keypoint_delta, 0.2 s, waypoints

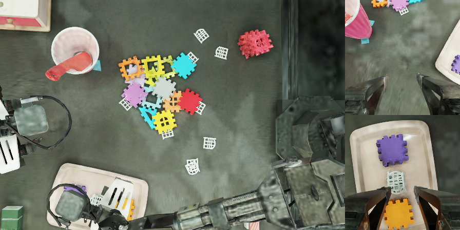R -55 797 -167, -26 96 11, 37 0 93, 35. L -201 736 7, 37 92 11, 30 -1 -95, 51. Camera 840, 13 99 4, 99 -13 0

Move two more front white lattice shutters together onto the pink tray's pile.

R527486505496498512502499499 L500500500500500501500500501
